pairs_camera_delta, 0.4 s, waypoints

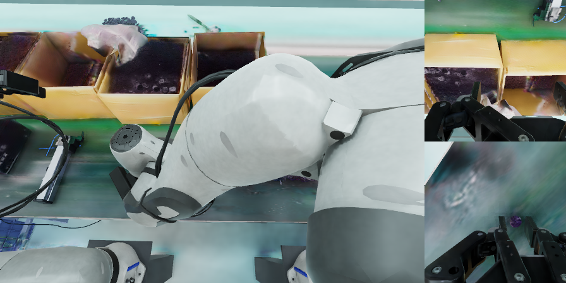R -172 152 704, 0 47 88, -59 -71 38, 28. L -405 -103 431, 1 1 100, -100 0 1, 88. Camera 713, 0 -47 -89

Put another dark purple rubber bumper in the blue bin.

R: position x=-2 y=+2 z=+7 rotation rx=+0.3 ry=+0.1 rz=+0.1 grip=-3 | L: position x=+0 y=+0 z=+0
